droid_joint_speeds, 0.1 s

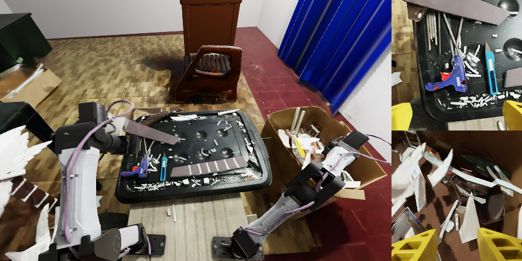R joints -53 135 120 -33 -1 0, 372 -690 60, 41 -53 -75, -79 -61 0, 35. L joints 14 77 98 -83 7 11, 276 243 253, 49 0 -87, 2 -100 1, 79. Camera -58 -45 754, 64 3 -77, 3 -100 -2

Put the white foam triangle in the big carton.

[0.00, -0.01, -0.02, 0.02, 0.00, 0.00, 0.62, 0.00, 0.00, 0.00, 0.00, 0.00, 0.00, 0.16]
